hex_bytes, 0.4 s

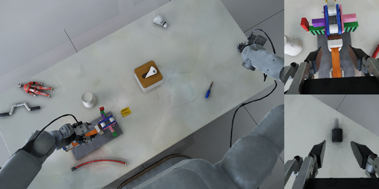R 531 1297 571, 22 87 44, 89 1 -45, 51. L -225 1221 141, 43 86 26, 51 1 -86, 50. Camera 1365, 0 97 24, 100 0 0

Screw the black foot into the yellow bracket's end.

80E8138377FB80080D7C88008008008008008007FF
